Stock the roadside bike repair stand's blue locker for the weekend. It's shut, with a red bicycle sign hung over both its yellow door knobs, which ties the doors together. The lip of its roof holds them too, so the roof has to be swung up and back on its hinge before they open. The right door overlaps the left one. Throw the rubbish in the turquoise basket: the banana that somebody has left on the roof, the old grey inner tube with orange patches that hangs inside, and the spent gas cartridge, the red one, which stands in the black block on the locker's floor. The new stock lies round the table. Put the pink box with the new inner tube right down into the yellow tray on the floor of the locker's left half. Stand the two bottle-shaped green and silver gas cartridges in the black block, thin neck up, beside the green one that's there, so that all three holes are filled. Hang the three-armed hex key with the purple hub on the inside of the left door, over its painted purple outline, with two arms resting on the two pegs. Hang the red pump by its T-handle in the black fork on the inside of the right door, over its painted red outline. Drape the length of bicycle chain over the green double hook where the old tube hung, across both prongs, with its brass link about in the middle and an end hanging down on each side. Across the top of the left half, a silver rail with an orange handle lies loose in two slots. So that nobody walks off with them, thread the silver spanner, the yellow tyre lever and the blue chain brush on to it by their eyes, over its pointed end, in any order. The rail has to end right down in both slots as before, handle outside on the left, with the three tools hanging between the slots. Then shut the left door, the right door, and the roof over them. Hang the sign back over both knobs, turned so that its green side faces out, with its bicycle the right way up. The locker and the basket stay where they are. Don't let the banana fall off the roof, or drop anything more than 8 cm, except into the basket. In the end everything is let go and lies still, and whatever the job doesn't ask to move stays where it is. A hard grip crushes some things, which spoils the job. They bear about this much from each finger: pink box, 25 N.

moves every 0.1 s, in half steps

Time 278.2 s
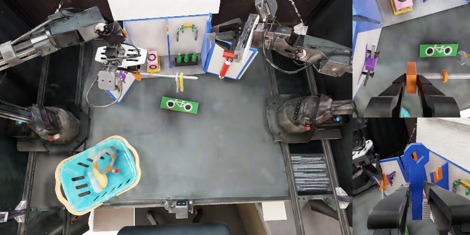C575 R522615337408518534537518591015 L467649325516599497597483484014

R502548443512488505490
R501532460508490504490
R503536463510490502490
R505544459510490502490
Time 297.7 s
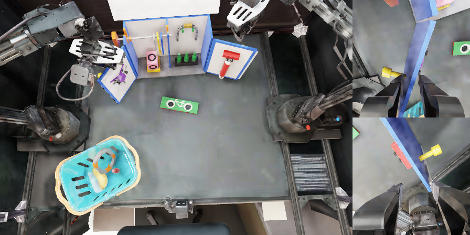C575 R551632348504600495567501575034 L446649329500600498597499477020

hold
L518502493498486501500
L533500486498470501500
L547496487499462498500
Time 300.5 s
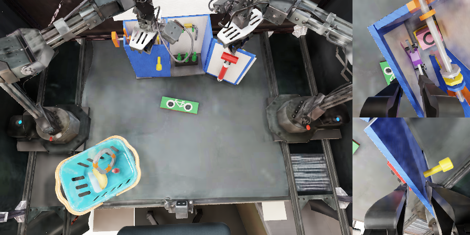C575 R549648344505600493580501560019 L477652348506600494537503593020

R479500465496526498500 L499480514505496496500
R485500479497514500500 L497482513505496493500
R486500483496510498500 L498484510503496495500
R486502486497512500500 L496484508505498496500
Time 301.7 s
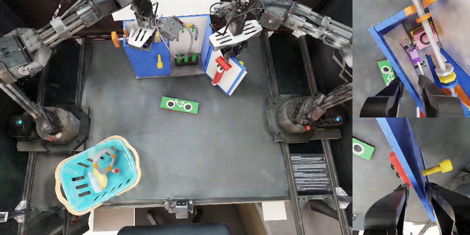C575 R545648337504599488592501540019 L477650349508600496535501594020

R493500501
R494500499
R496500501
hold
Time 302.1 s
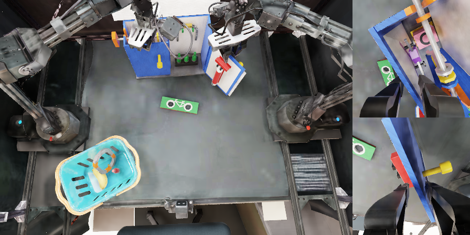C575 R544648337504599488592501540019 L477650349508600496535501594020

hold
hold
R485500492497516500500
R469500482497532500500
R457500476496540501500 L501488502500500500508
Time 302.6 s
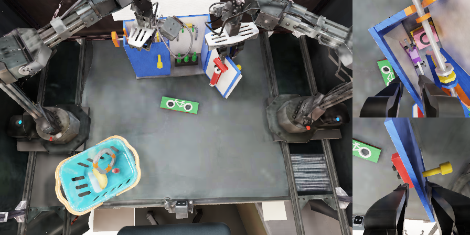C575 R541648336503599487596500527019 L477650349508600496535500594021

R452500477493540501500 L500476503500500500508
R452500486493540501500 L500452500498500501505
R452500493496538501500 L500432497
R465500495497528500500 L502446496
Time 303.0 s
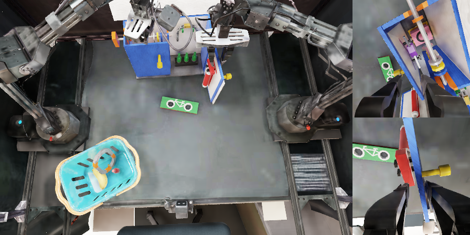C575 R533649333500599483600501503019 L477640351510600498535498594027

R469500500498526501500 L481464480498504501500
R466500503497528503500 L462474464501510502500
R466498503497526503500 L453470456503514500500
R465498508497528503500 L445478452504516502500
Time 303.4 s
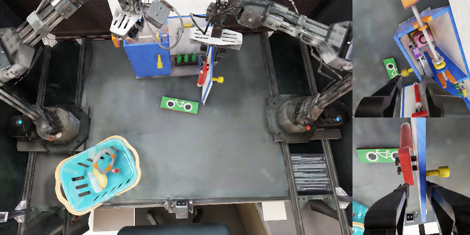C575 R527649333497598481599501485019 L470632347511599501539495592027

R468498511497530503500 L441490445504516502500
R467498514497530503500 L443496444504516502500
R469498518497530503500 L441500445504516502500
R471498522497530503500 L438504445503518503500
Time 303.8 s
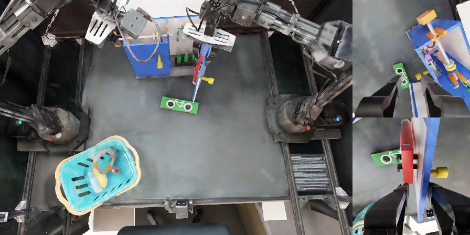C575 R522649334493598480595501470019 L460629341513599505544489589027

R471498524498530504500 L441506448503516503500
R475498529498532504500 L439506449503516503500
R476498533497532503500 L438508450504516505500
R479498534497530503500 L440508453504516505500
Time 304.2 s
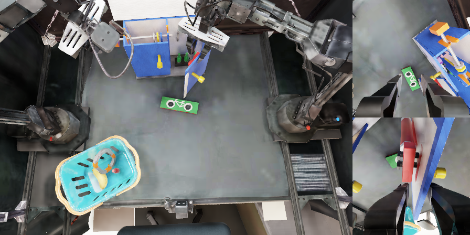C575 R516649338488597480587501451019 L446626332516598511552483584027

R481498537498532504500 L440512453502518506500
R482498541498534504500 L439512455502516506500
R486496540498532504500 L439514458501514507500
R488498541498532504500 L437514459501516507500
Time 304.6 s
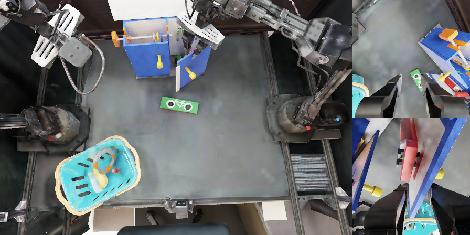C575 R512649342483597481577501436019 L434623325518597515558477578027

R490496545498532504500 L434512461501516507500
R492496546498532504500 L436510464501516507500
R497498549498532504500 L438508466501514507500
R500496550499534506500 L436506467501514507500
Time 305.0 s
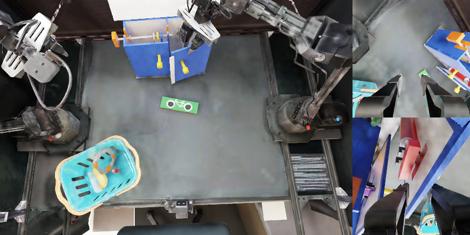C575 R510649347477596483564501423019 L421621319522596520565471571027

R500496550501534504500 L439504467499512508500
R505498540500522503500 L466510481495508509500
R508498525501510502500 L491518492492504509500
R508498516 L504520499491502511500
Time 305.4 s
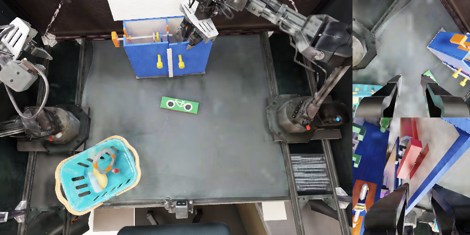C575 R509649351474595485555501417019 L414619316523595522567468568027

R508498516 L510520499491502511500
R510496515 L510520499491502511500
R510498515 L511520501491504511500
R509486514500504500508 L511518501492504506500
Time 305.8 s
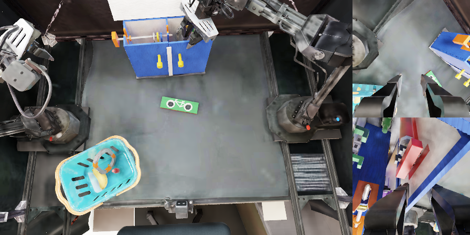C575 R509649352474595485555502416019 L414620316521596520567471568027

R508474509500502500508 L507512499495502504500
R504446505500502500505 L504504499
R500426500
R499436498
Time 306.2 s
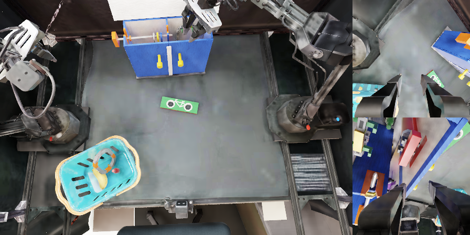C575 R510640354474595486553502415027 L415622316519596518569474568027

R511442488493504511500
R522438476485512523500
R523448481488512520500
R536452475487512522505
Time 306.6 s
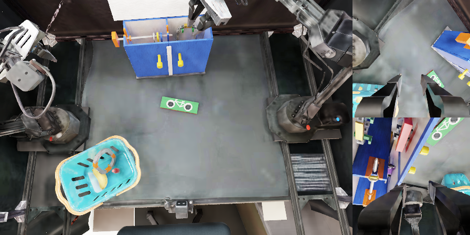C575 R513631352464591482547502412028 L415622316519596518569474568027

R551460471482512525505
R541466474487510522500
R551472489487512522500
R559476490482512525500
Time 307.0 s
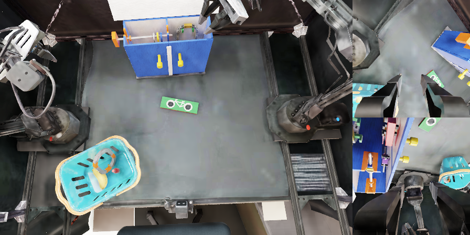C575 R520626350452585479541500409031 L415622316519596518569474568027

R546484493485508520500
R550484510487512522505
R554488512482512525505
R543490514485510520500
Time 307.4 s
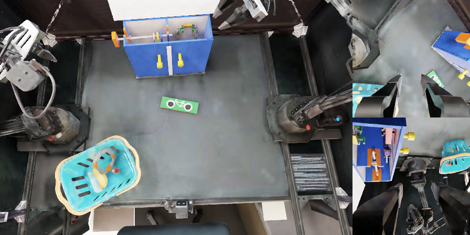C575 R532622353437574477532497405036 L415622316519596518569474568027

R543492527484512521500
R541494531481512527500
R535496526484510521500
R532496536482512523500
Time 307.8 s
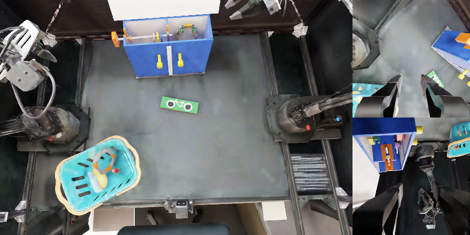C575 R539621359427565477525493403036 L415622316519596518569474568027

R532496541481512527500
R524498535484510521500
R523506546481512521500
R519506551478512526500
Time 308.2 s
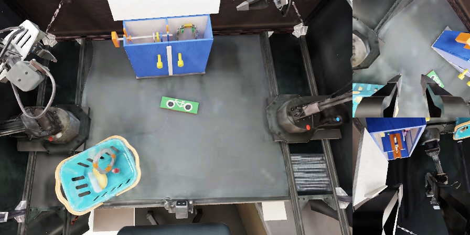C575 R544619367417551478518488402036 L415622316519596518569474568027

R516506544482510523500
R514506551482510523500
R509504560481512527500
R507504549484510521500
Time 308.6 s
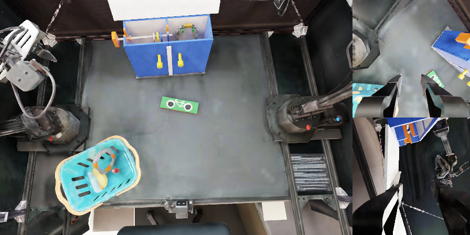C575 R548620377409537481512481403036 L415622316519596518569474568027

R498504554484512524500
R486502564480514529500
R486504548485510523500
R468504524492506515500
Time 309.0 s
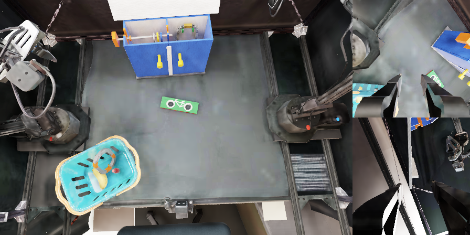C575 R547621386404525486508473404036 L415622316519596518569474568027

R450504505496502511500
R441506497495500509500
R443506491495498509500
R464506491495498507500
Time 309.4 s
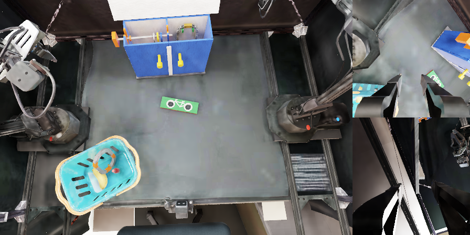C575 R540621387403520487507473404036 L415622316519596518569474568027

R480504491
R478506492
R471508490
R467508488
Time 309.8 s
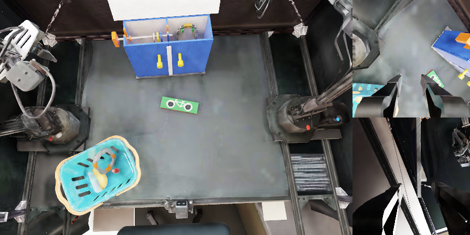C575 R538622388403520488507472404036 L415622316519596518569474568027

R468504487
R471506487
R473504489
R470506489
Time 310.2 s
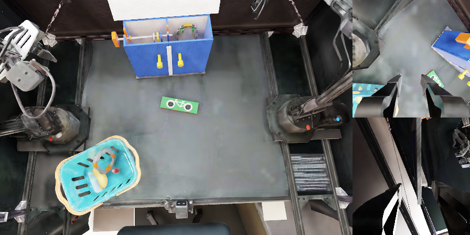C575 R534623387403520487507472404036 L415622316519596518569474568027

R475504489
R481502490
R486500493
R488498492
R488498492
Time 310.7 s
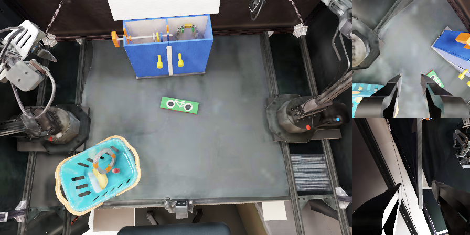C575 R533623387403520487507472404036 L415622316519596518569474568027

R488498492500498503477
R491498492500498503477
R493498495500498503487
hold
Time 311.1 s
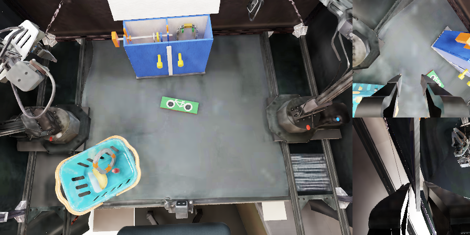C575 R531622386403519487508472404013 L415622316519596518569474568027

hold
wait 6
R501500489516500500500
R504496476530500501500
R504492468541500502500
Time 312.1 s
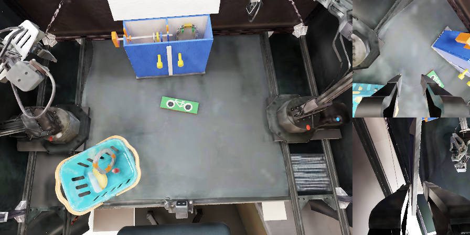C575 R531623384403519488509483402013 L415622316519596518569474568027

R505486465545502504500
R503490463545500504500
R503492463542500504500
R505496465542500504500
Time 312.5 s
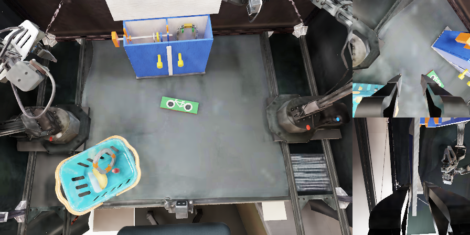C575 R532623378402520493509510401013 L415622316519596518569474568027

R505496465544502505500
R505502465544502505500
R503502466542500504500
R503508469542500504500
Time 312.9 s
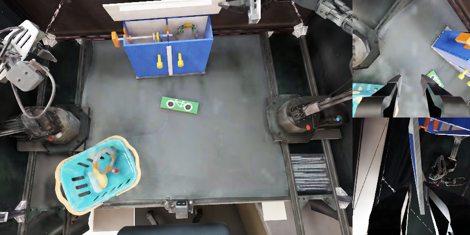C575 R532623373402518498509533406013 L415622316519596518569474568027

R504508471542500504500
R505510472541502505500
R504512471541502505500
R504514473544502505500
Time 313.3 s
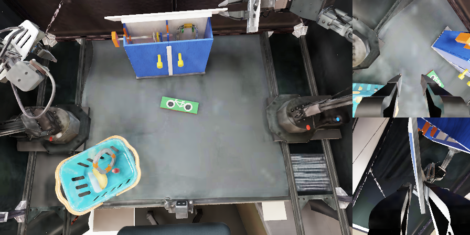C575 R533626367401515503507560420013 L415622316519596518569474568027

R505516475544500505500
R505518478544500505500
R503520479541502505500
R503520479541502505500
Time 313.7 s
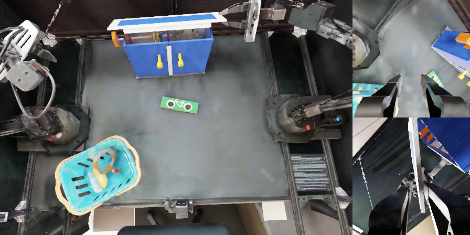C575 R533629364401512506506577437013 L415622316519596518569474568027

R502522480542500504500
R502524483542500504500
R503526485542500504500
R503528487541500505500
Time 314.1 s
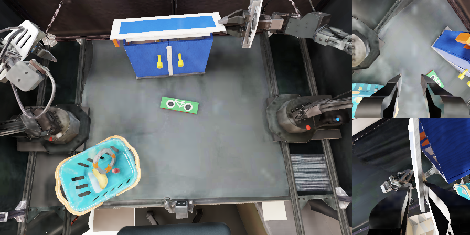C575 R534633361401508509504592460013 L415622316519596518569474568027

R503530487541500505500
R501532489541500505500
R499534490541500505500
R499534496539500506500
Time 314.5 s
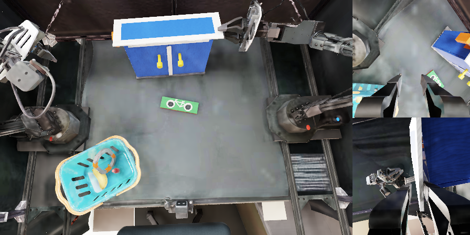C575 R534639359401502510501600490013 L415622316519596518569474568027

R500536497539498504500
R500524497524498504500
R500514497508500501500
R500508497
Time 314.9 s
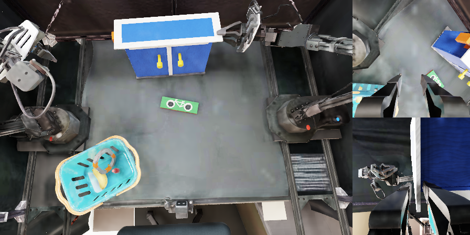C575 R534642358401498510499600504013 L415622316519596518569474568027

R500508497
R500506497
R500506497
R512504498502498499513
R523504499502498499513
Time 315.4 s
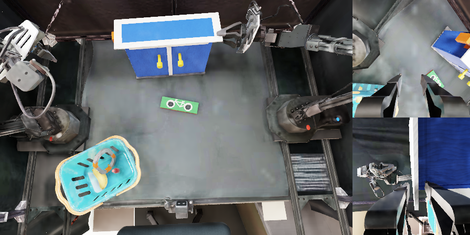C575 R534642358400499510499600504018 L415622316519596518569474568027

R534500500500500500507
R538498505
R533496502
R528496500
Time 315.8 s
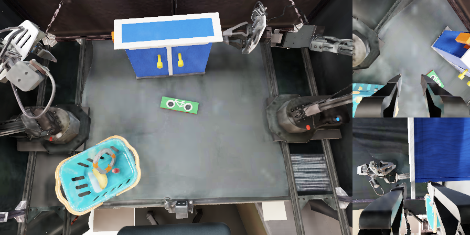C575 R539643357400499509499600504025 L415622316519596518569474568027

R523494499
R523496502
R523498502
R523498502
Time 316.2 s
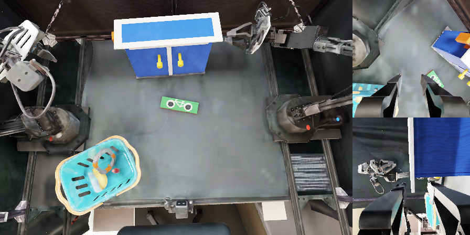C575 R542643357400499509499600504025 L415622316519596518569474568027

R518496503
R511496501
R507496502
R505498503
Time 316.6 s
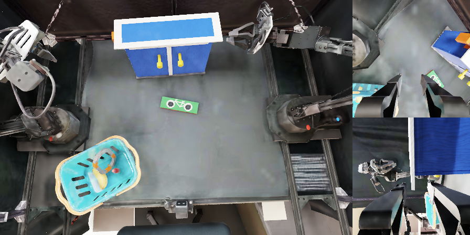C575 R544643357400499509499600504025 L415622316519596518569474568027

R505498503
R505496503
R504498502
hold
hold
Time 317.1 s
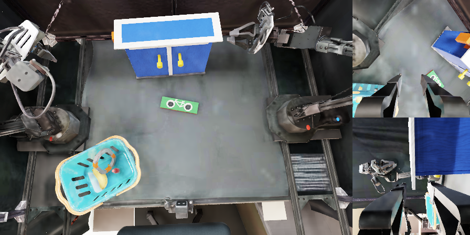C575 R544643357400499509499600504025 L415622316519596518569474568027

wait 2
R523504481505498496500
R546508464506494492500
R558510457508494491500
R536516444511488485508
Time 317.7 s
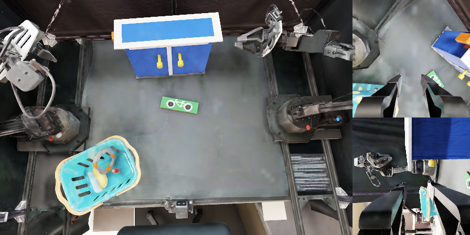C575 R551643352400502507503600507025 L415622316519596518569474568027

R512524427516482479508
R499524436513482481505
R488522439513480478505
R481524440516478476500
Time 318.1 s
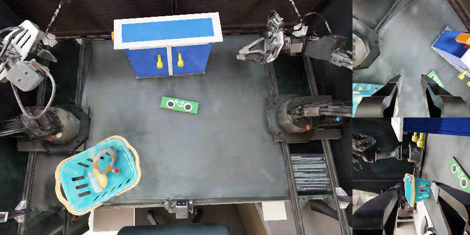C575 R552647341401515498514597519036 L415622316519596518569474568027

R476528440521474472506
R473526442523474471500
R469524450523474471506
R467518460525476471505
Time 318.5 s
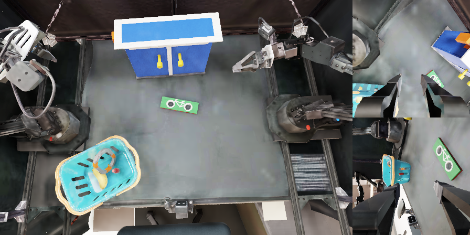C575 R548652331406531487526591531042 L415622316519596518569474568027

R466518466525476471507
R465518467525474471505
R463516471525474471506
R461516472524474472500
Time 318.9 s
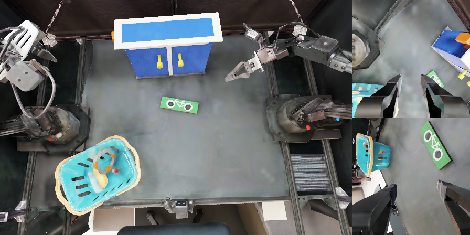C575 R543656323418552478537579549052 L415622316519596518569474568027

R460516474525474474506
R458516478527474473505
R455516480527474473507
R453516482527474473500
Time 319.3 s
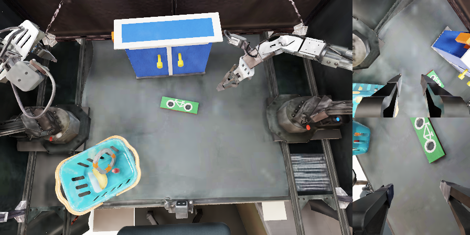C575 R537660318433569474542564564060 L415622316519596518569474568027

R452518483525474474505
R450516484526474475500
R449516485526474475500
R446516485526474475500
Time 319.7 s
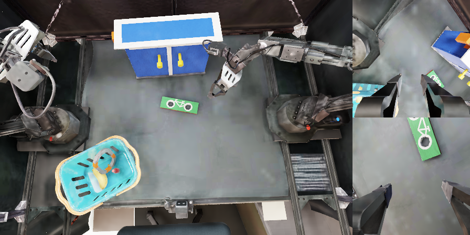C575 R531664314450583476541547578063 L415622316519596518569474568027

R442516486526474475500
R443518488526474475500
R440518487525472474500
R437520490524472475500
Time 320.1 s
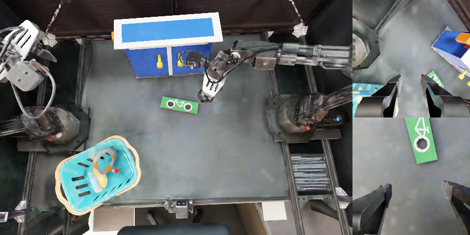C575 R524668312467593481536531588063 L415622316519596518569474568027

R431522492525474477500
R428524495525474477500
R423526499523476478500
R423528502520478481500
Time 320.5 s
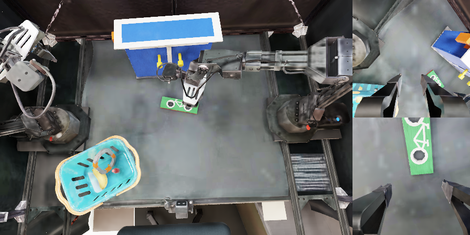C575 R513675312489599491524512596063 L415622316519596518569474568027

R433520501517482486500
R446520504512488493500
R454518504510492499500
R460516505507494502500
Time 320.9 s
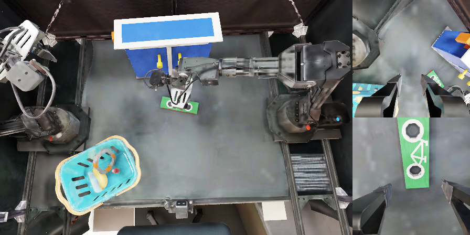C575 R506681314498600496519504598063 L415622316519596518569474568027

R466510503505494503500
R467506498504494505500
R470502499504494505500
R472500497504496505500
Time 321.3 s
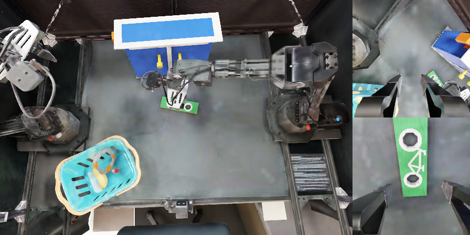C575 R503685315500600498518502598063 L415622316519596518569474568027

R473500496504494505500
R472500497504494505500
R473498496503496503500
R476492494502496506500
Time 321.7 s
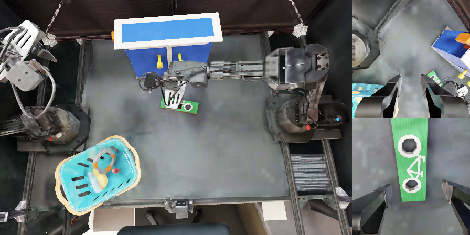C575 R502687316501600498517501599063 L415622316519596518569474568027

R481490493502496506500
R482486491501496507500
R482486491501496507500
R482486494502498506500
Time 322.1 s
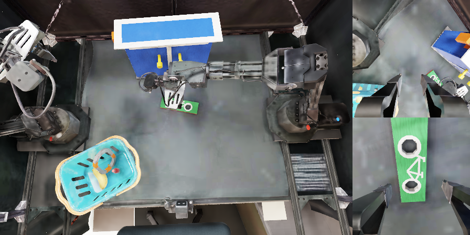C575 R502687316501600498516501599063 L415622316519596518569474568027

R482486494502498506500
R486490493502498506500
R493496495
R496494498
